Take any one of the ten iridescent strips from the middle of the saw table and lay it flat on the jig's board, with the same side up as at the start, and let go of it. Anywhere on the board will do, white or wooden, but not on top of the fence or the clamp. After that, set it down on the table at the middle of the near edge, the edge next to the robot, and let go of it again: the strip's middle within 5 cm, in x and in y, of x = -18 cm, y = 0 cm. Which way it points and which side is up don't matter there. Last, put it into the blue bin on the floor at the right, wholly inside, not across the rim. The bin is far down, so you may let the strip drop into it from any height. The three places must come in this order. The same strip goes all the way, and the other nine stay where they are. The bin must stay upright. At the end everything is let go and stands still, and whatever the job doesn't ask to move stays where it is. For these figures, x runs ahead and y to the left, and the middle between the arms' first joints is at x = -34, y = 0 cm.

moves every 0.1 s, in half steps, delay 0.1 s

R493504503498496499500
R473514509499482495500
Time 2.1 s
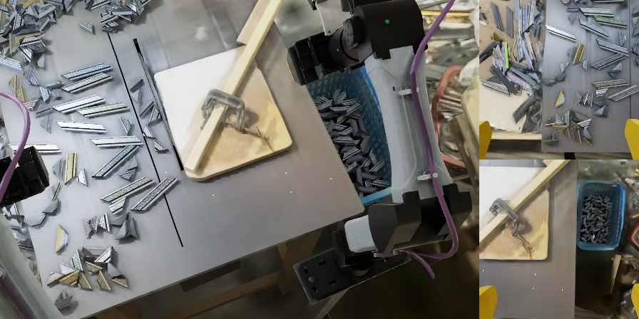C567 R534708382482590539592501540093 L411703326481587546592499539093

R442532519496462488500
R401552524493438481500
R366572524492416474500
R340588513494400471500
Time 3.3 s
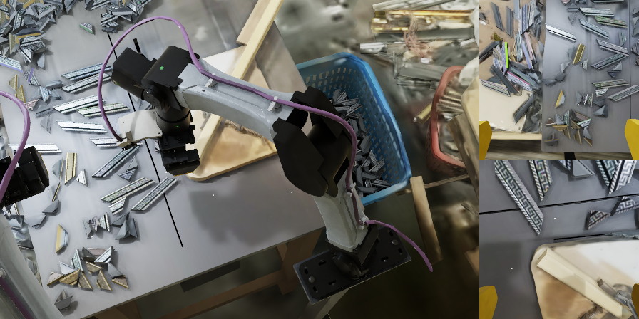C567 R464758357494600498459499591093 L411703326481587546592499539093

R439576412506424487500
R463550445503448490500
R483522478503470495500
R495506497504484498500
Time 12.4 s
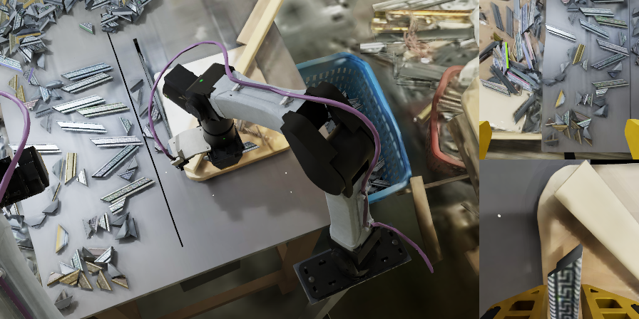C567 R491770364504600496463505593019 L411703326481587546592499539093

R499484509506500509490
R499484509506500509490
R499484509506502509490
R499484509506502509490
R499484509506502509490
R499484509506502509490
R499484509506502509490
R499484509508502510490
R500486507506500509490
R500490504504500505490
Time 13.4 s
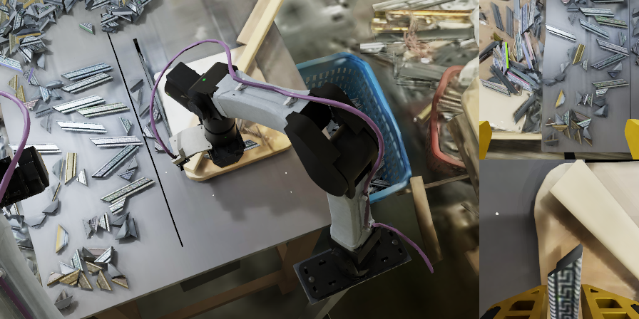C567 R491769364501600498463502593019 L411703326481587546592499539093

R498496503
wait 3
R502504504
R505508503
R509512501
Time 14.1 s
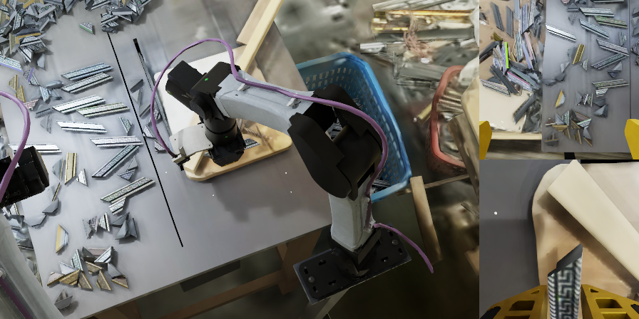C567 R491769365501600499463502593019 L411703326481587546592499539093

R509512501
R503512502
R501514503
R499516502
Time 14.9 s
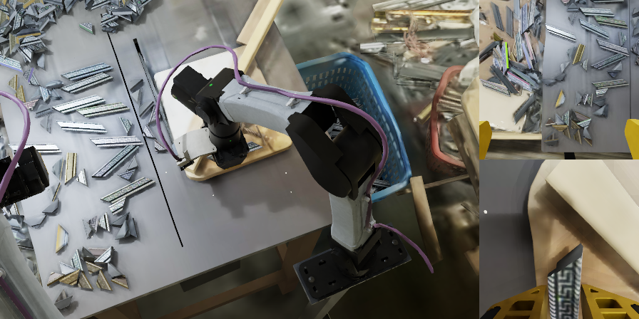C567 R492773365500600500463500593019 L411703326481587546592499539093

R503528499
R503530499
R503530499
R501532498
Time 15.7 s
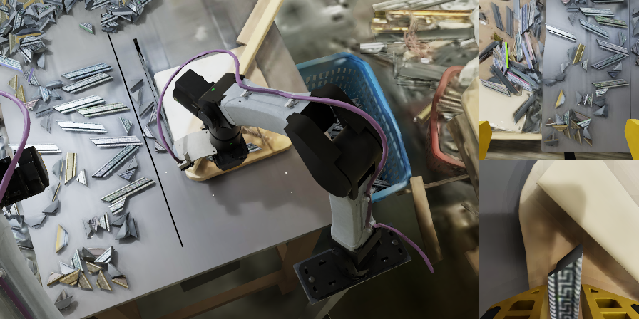C567 R492775366498600501463498593019 L411703326481587546592499539093

hold
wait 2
R499502502500500500525
R499502502500500500525
R499502502500500500521
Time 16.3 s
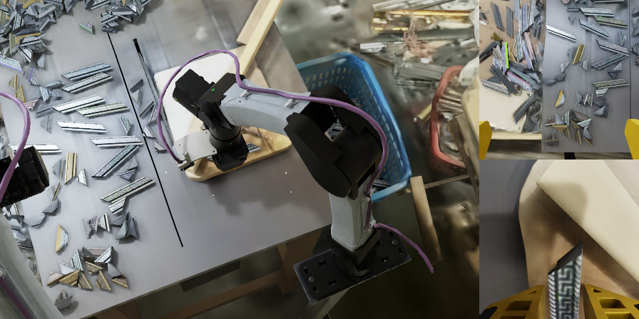C567 R492775366498600502463497593043 L411703326481587546592499539093

hold
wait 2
R500464500498500496500
R500428500494500494500
R500430500496500495500
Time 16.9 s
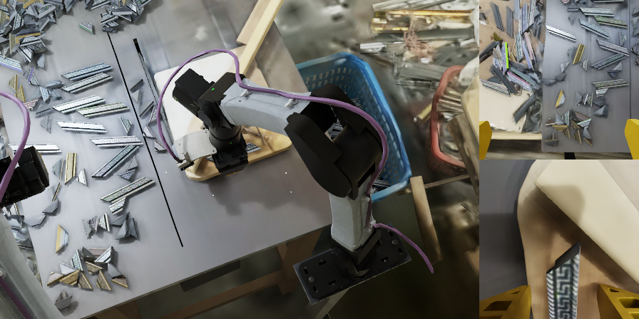C567 R491772366498600502463498593043 L411703326481587546592499539093

R507454492496500495500
R520482482494500491500
R519490484494500491500
R513490487496500495500
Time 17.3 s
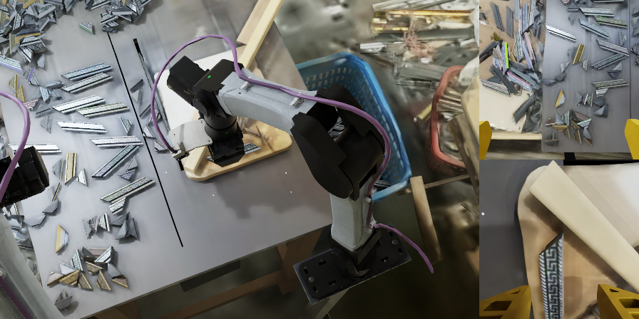C567 R490768367498600501463498593043 L411703326481587546592499539093

R511490490
R508490491
R508490491
R508490491
R508490491
R508490491
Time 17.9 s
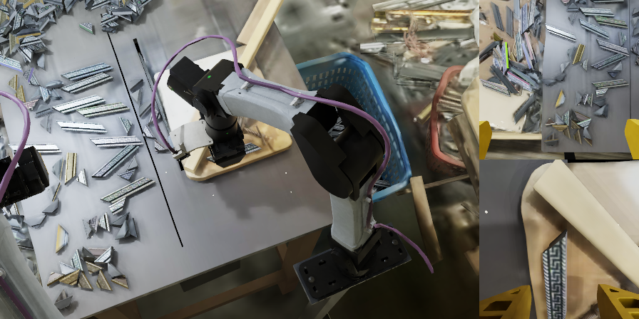C567 R491768367499600501463499593043 L411703326481587546592499539093

R507490492
R505490496
R501494498
hold
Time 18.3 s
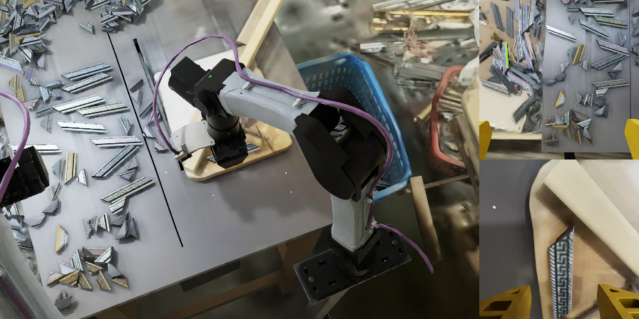C567 R492767366500600500463500593043 L411703326481587546592499539093

hold
R496498502
R496498502
R496498502
R496498502
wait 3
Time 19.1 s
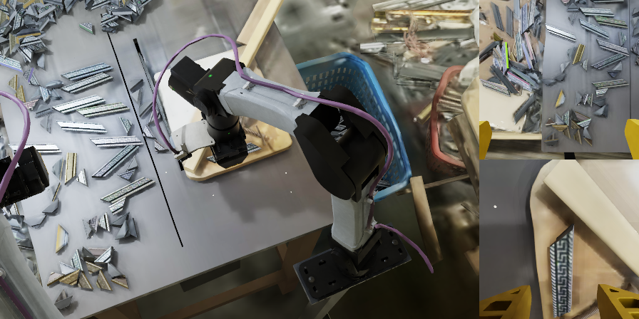C567 R491766366500600500463500593043 L411703326481587546592499539093

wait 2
R504504500
R511508502
R514512499
R519514500
R522518499
R521520501
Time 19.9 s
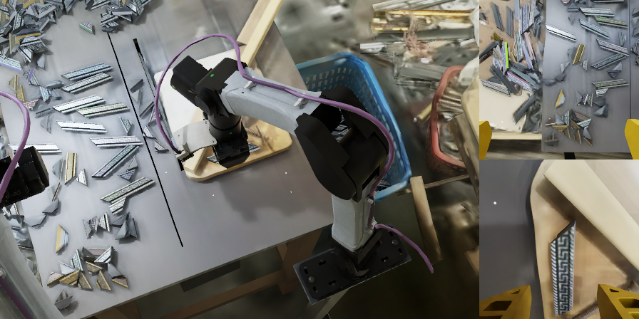C567 R493767366501600499464501593043 L411703326481587546592499539093

R520520502
R517520503
R513518506503500502500
R509520505
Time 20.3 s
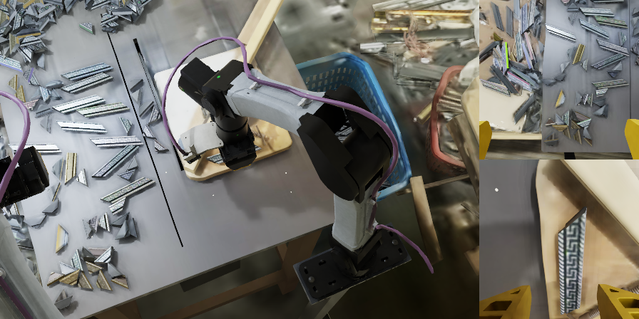C567 R496769365501600498464502593043 L411703326481587546592499539093

R504524505
R502528504
R502530504
R502532504
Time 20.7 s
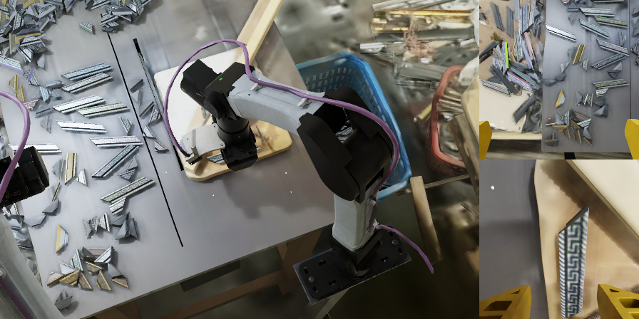C567 R496770366501600499464501593043 L411703326481587546592499539093

R502534504
R502536504
R502538504
R504542500
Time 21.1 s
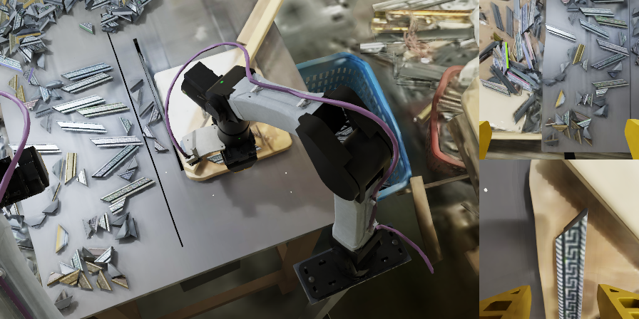C567 R496772366499600500464499593043 L411703326481587546592499539093

R504544500
R505544499
R505546499
R507548500
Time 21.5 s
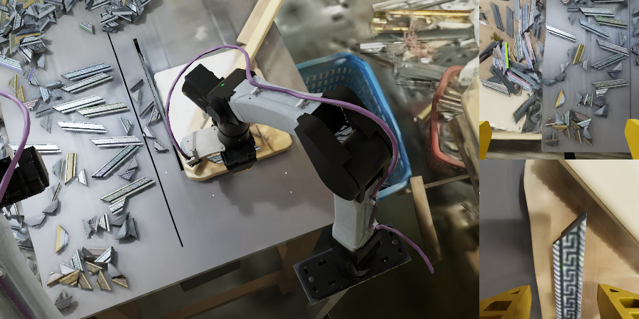C567 R496774366498600501464498593043 L411703326481587546592499539093

R508550498
R508552498
R508552498
R508552498
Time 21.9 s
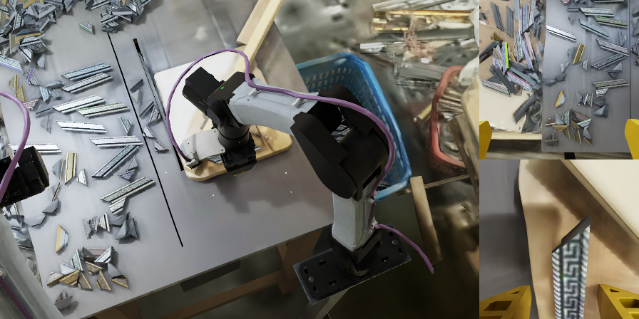C567 R496776366498600501464498593043 L411703326481587546592499539093

R500500500500500500500
hold
R500500500
hold
R499500502500500500460
R499500502500500500460
R496502507503500502478
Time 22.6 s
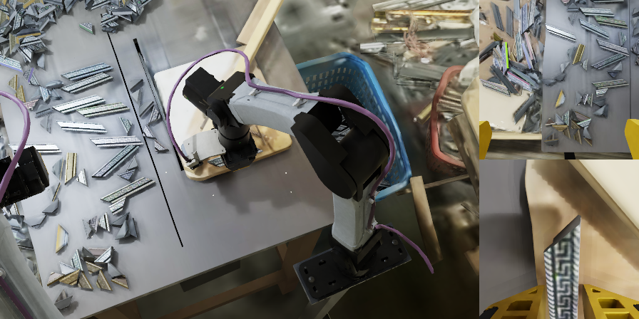C567 R496775366499600500464499593019 L411703326481587546592499539093

R497504505502500501481
R497504505502500501481
R497504505502500501481
R496470500
R495436497
R489432468
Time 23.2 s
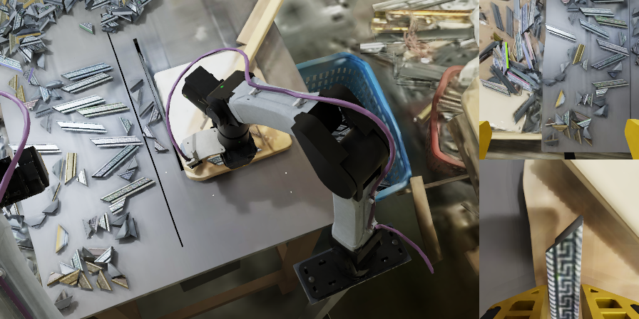C567 R495773367498600501464498593019 L411703326481587546592499539093

R486444438
R488470416496500495490
R489496407494502491490
R493512407494506491490
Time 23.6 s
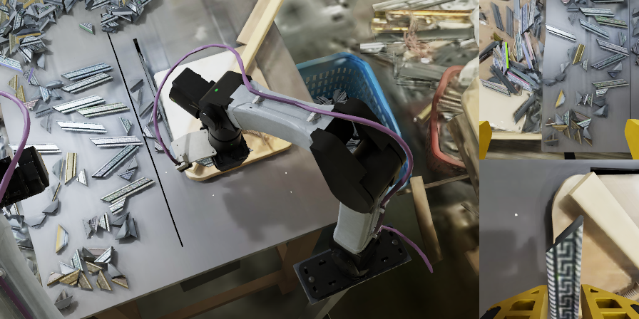C567 R490764358496600503461496592019 L411703326481587546592499539093

R495520408495508492490
R495522408495510492490
R491522410496510495490
R489522414498510496490
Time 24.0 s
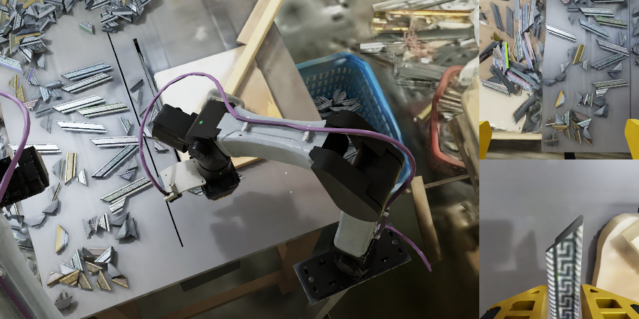C567 R487766343498600500461499592019 L411703326481587546592499539093

R491534422499510497490
R490540435500510500490
R489544449500510500490
R486542461501510503490
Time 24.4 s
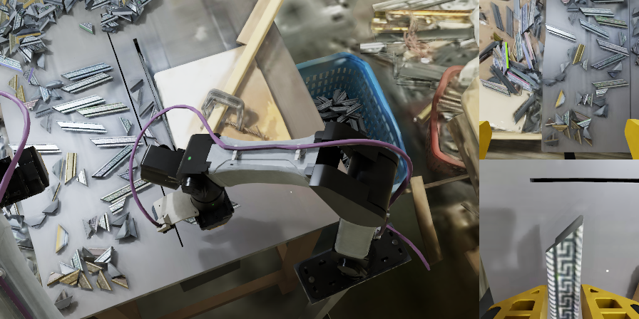C567 R485769332500600500461501592019 L411703326481587546592499539093

R488538474501508503490
R494544482500506500490
R499548490
R501552491
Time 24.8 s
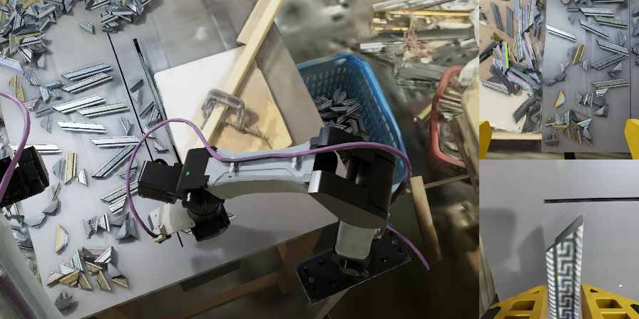C567 R483771329498600500464499593019 L411703326481587546592499539093

R502550492
R502548492
R502546492
R502546492
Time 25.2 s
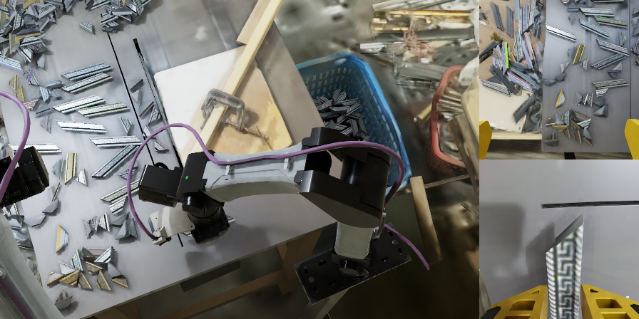C567 R483775329498600500464499593019 L411703326481587546592499539093

R502542492
R502536492
R505530491
R508528491
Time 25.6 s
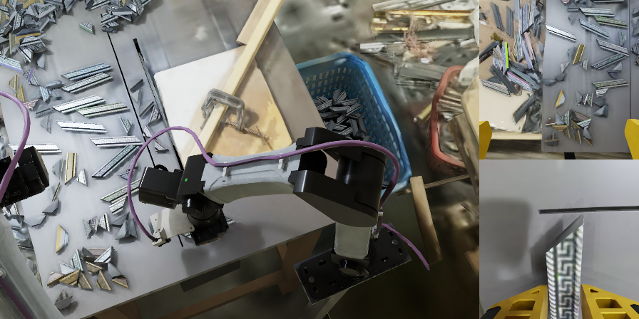C567 R483776329497600500464499593019 L411703326481587546592499539093

R508528491499500495490
R510528492499500495490
R508528491499500495490
R508528491
R508528491499500495490
R508528491
R508528491
R509524494
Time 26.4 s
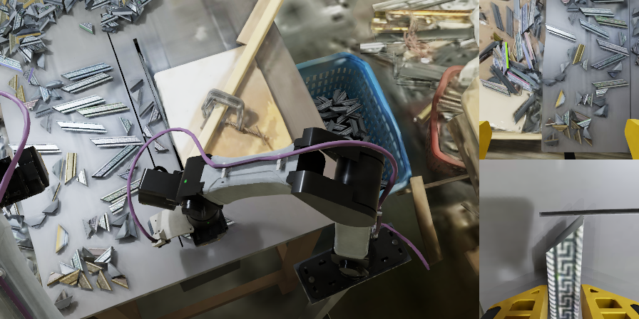C567 R483778328499600500464500593019 L411703326481587546592499539093

R504514498
R500504500
hold
hold
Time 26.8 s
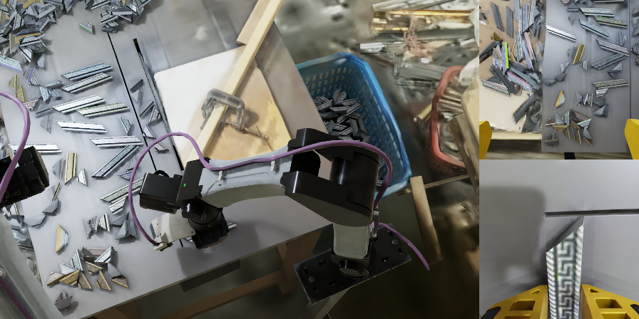C567 R483780328500600500464500593019 L411703326481587546592499539093

hold
R503502499500500500526
R503502499498500499526
R503502499498500499520
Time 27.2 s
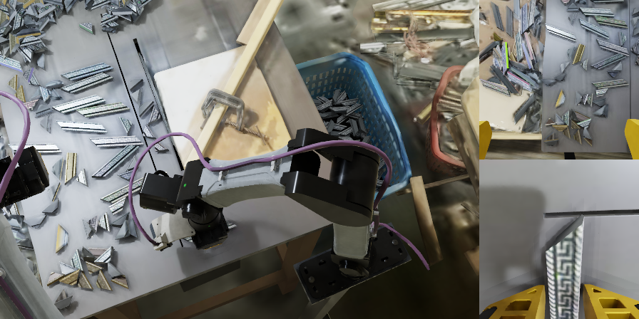C567 R484780328500600500464500593044 L411703326481587546592499539093

hold
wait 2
R500460500
R502422501
R500422500
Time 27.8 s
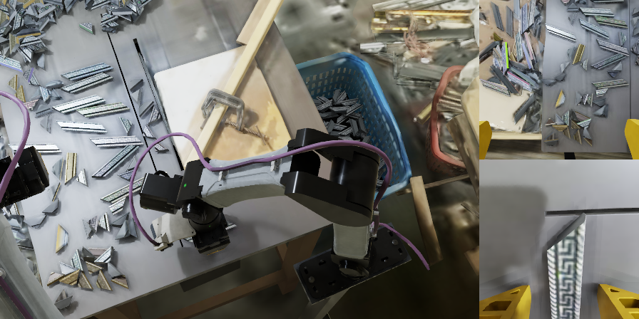C567 R484778328502600499464501593044 L411703326481587546592499539093

R499434502
R507458500
R510472499
R504474500
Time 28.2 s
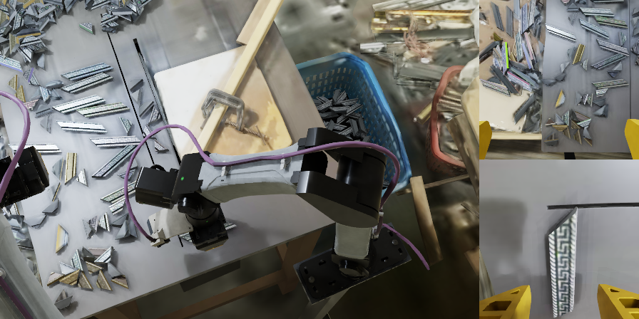C567 R484773328501600499464501593044 L411703326481587546592499539093

R500474500
R497476501
R495476501
R493476503
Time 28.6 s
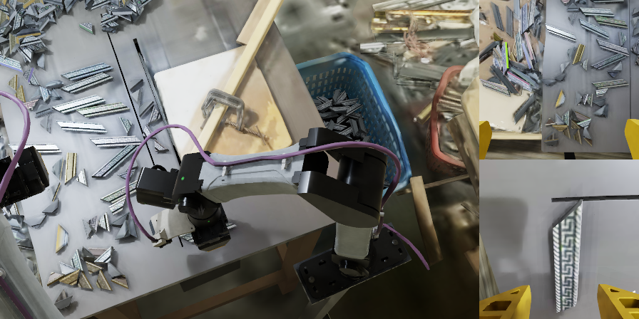C567 R485773328503600499464502593044 L411703326481587546592499539093

R492476502501500505500
R492476502501500505500
R492476502501500505500
R493478503501500505500
R493478503501500505500
R493478503501500505500
R493478503501500505500
R493478503501500505500
R493480503
R496488502
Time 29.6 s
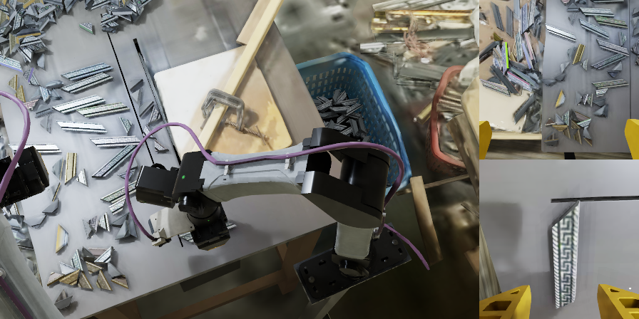C567 R484771328500600500464500593044 L411703326481587546592499539093

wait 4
R503506499
R503512499
R505518499
R505524499
R508528498500502500500
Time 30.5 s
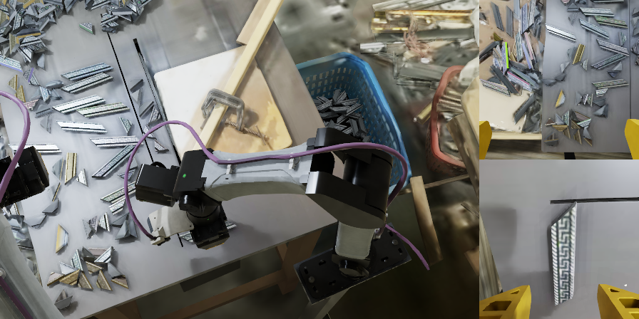C567 R484770328501600500464501593044 L411703326481587546592499539093

R505528499
R503528499
R499530502
R499534502
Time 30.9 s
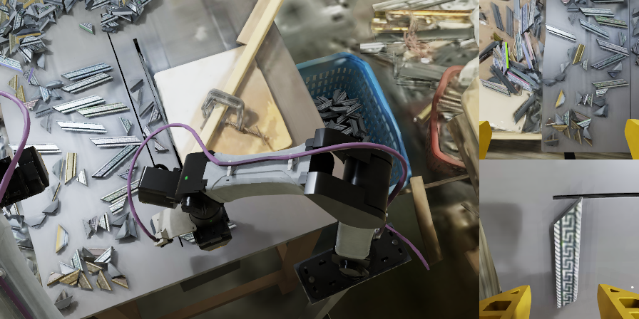C567 R485772328501600500464501593044 L411703326481587546592499539093

R500536500
R500538500
R500540500
R500544500
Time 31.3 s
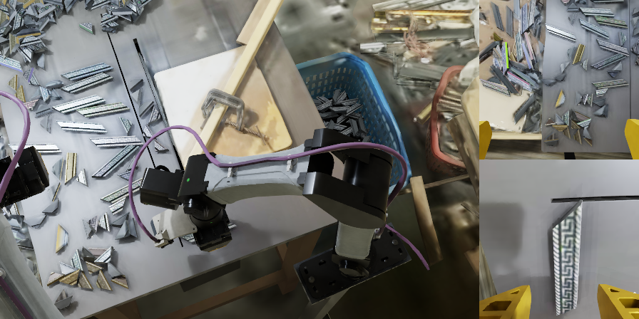C567 R484774328499600500464500593044 L411703326481587546592499539093

R503548499
R503550499
R505548499
R503542499
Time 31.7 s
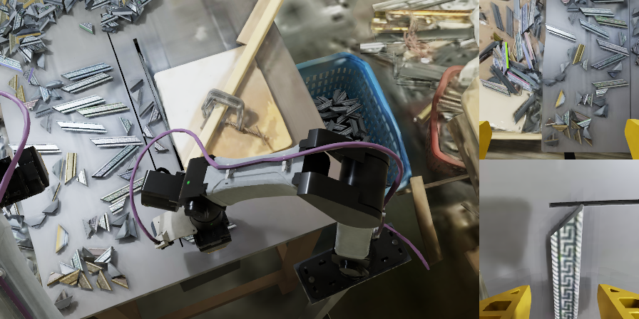C567 R484777328499600500464500593044 L411703326481587546592499539093

R504544500
R504544500
R505548499
R507548497
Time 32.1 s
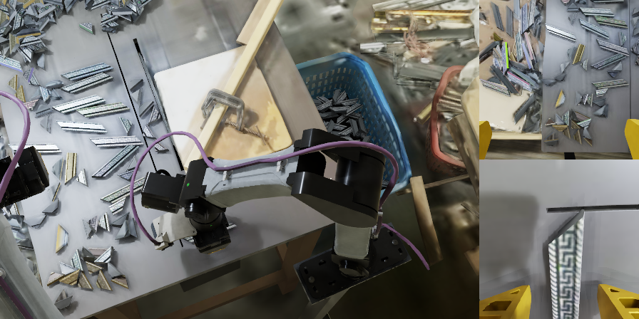C567 R484779328499600500464499593044 L411703326481587546592499539093

R505548499
R500500500500500500500
R500500500
R497500501
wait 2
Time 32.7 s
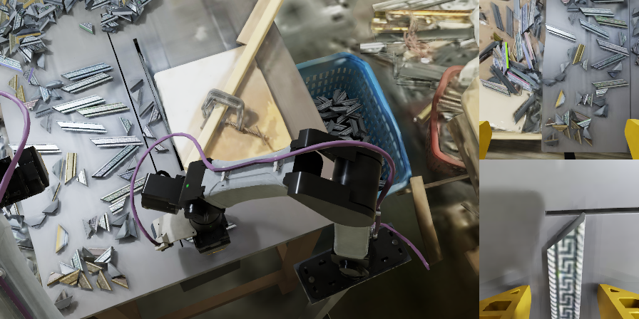C567 R484780328498600500464499593044 L411703326481587546592499539093

hold
hold
R500502500500500500460
R500502500500500500460
R500502500500500500479
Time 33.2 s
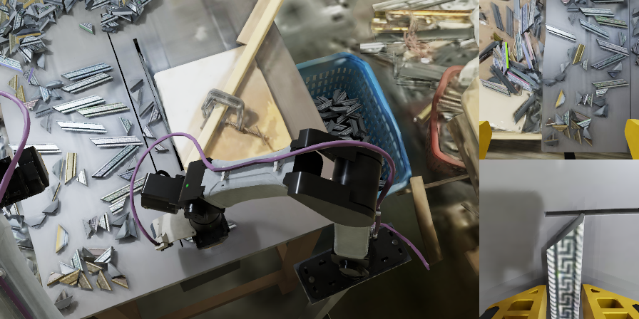C567 R484780328498600500464499593019 L411703326481587546592499539093

R500502500500500500481
R500502500500500500481
R500502500500500500481
R508458510
R516412519
R537384543502514504490
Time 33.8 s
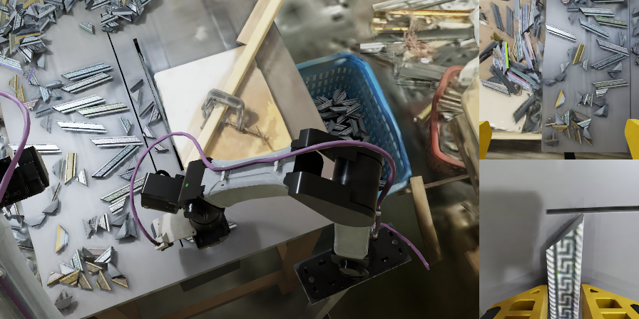C567 R484776329499600500465500594019 L411703326481587546592499539093

R558378566504528505490
R580416569504530498490
R582448561502528492490
R576468556502522492490
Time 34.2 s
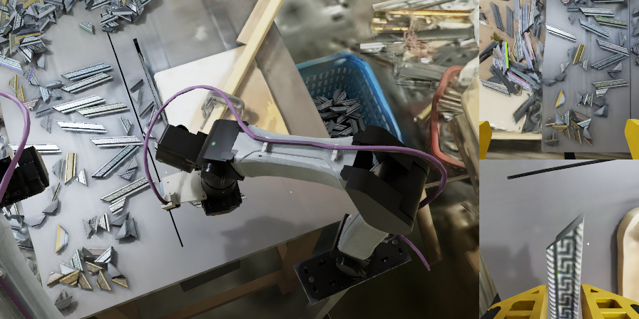C567 R491759340493600503482495598019 L411703326481587546592499539093

R553478539501514494490
R550482544504514498490
R552486553505516499490
R559486564506520501490
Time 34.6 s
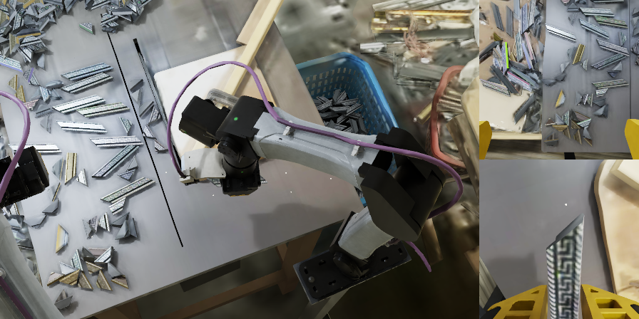C567 R499756348494600504493495600019 L411703326481587546592499539093

R549490551504514500490
R548498548505512499490
R552504550505514499490
R559506561504520500490
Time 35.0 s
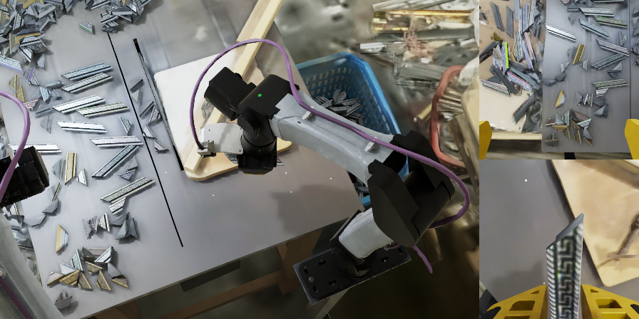C567 R507754358494600507505493600019 L411703326481587546592499539093

R547506550504514500490
R544510550506512501490
R543512556508514502490
R550514568510518503490
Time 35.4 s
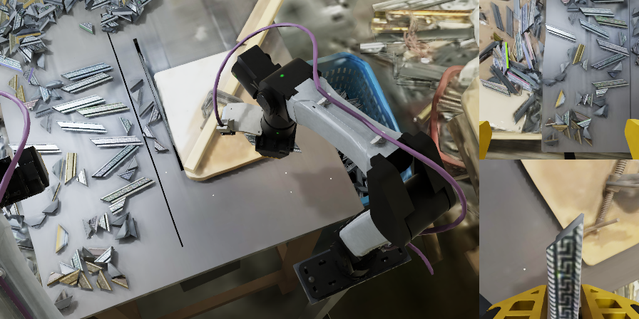C567 R516754366495600508517492598019 L411703326481587546592499539093

R539514556508514502490
R536518557505512503490
R539520563505514503490
R547522577505520503490
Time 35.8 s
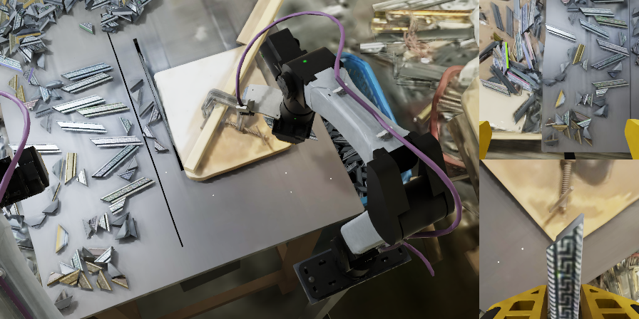C567 R525755374496599511528491595019 L411703326481587546592499539093

R531514568507516504490
R526508572510514506490
R533508576510516506490
R543510587510520506490
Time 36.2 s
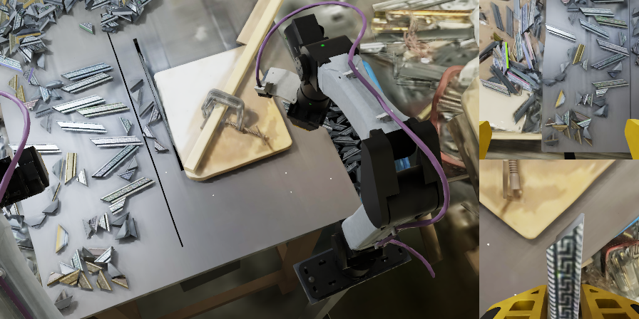C567 R533757382497599513539489591019 L411703326481587546592499539093

R532512571510514506490
R529512571510514506490
R533510574509516508490
R540512588509520508490
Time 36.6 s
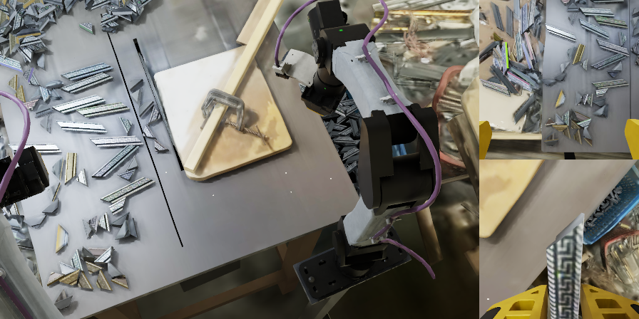C567 R540758391498599515550488586019 L411703326481587546592499539093

R533512574509516508490
R530516570509516508490
R533520574509518508490
R541524586511522509490
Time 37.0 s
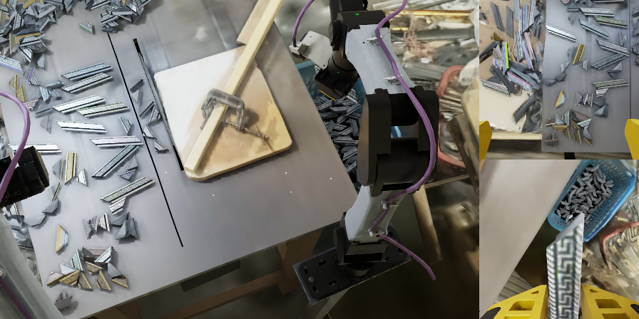C567 R547759400499598517558487580019 L411703326481587546592499539093

R535520573509520508490
R532526571509520508490
R533532574511522509490
R541542583511526509490
